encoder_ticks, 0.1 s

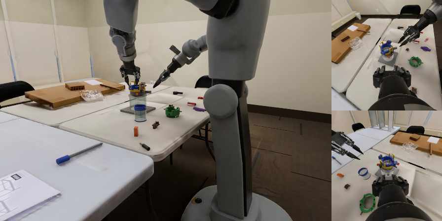R joints -1 36 -68 127 92 -21 46, 432 -50 149, 59 38 -71, 53 -85 0, 31. L joints -48 -23 109 -116 -67 25 16, 441 136 184, 30 -52 -80, -92 -37 -11, 41. Camera -246 975 371, 49 -82 -29, -86 -51 0
2034,2461,1271,3498,3098,1806,2576,31,1498,1784,3283,724,1286,2329,2235,41

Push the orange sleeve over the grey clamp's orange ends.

2033,2461,1271,3498,3098,1806,2576,32,1480,1753,3339,714,1400,2294,2272,42
